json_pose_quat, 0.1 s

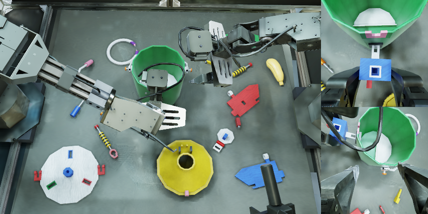R 59 -58 180, 10 63 -77, 96 14 25, 63. L -27 31 71, 49 -1 -87, -3 -100 -1, 44. Camera -374 3 836, 44 2 -90, 3 -100 -1
{"right": {"position": [0.059, -0.058, 0.180], "rotation": [0.165, -0.582, -0.738, -0.299], "gripper": 0.063}, "left": {"position": [-0.027, 0.031, 0.071], "rotation": [0.001, 0.968, -0.016, 0.251], "gripper": 0.044}}

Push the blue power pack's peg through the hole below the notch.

{"right": {"rotation": [0.164, -0.582, -0.738, -0.299]}, "left": {"position": [-0.012, 0.032, 0.070], "rotation": [-0.005, 0.967, -0.007, 0.255], "gripper": 0.000}}
